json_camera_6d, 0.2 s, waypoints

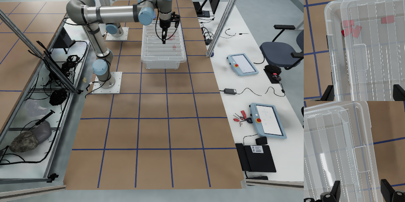R 95 -460 985, 6 41 91, -16 90 -40, 65. L 80 -888 1233, 7 46 88, -11 88 -45, 88. Camera 1007, -1 -48 -87
{"right": {"position": [0.095, -0.460, 0.985], "rotation": [0.985, 0.123, -0.118, -0.160, 0.904, -0.396], "gripper": 0.065}, "left": {"position": [0.080, -0.888, 1.233], "rotation": [0.991, 0.065, -0.116, -0.111, 0.884, -0.454], "gripper": 0.088}}

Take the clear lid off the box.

{"right": {"position": [0.096, -0.404, 1.009], "rotation": [0.993, 0.099, -0.063, -0.091, 0.988, 0.122], "gripper": 0.065}, "left": {"position": [0.080, -0.888, 1.233], "rotation": [0.991, 0.065, -0.116, -0.111, 0.884, -0.454], "gripper": 0.088}}
